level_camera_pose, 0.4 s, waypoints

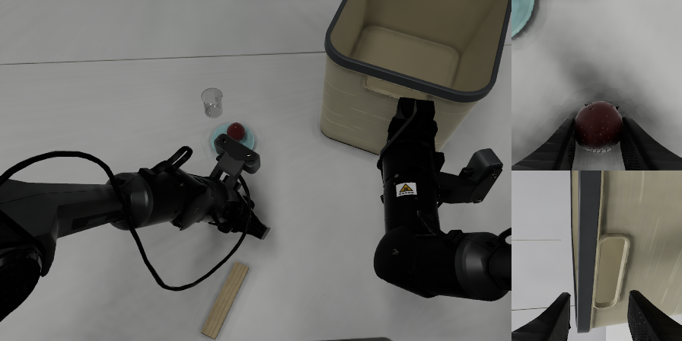R 198 483 375, 15 16 97, -1 99 -16, 39. L -31 665 335, 28 88 38, 81 0 -59, 33. Camera 689, 0 86 52, 100 0 0
R550621344515516597499599484039 L492666334528588538581500441033

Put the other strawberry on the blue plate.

R549621344515516598499599484038 L492657340528588539582500443029
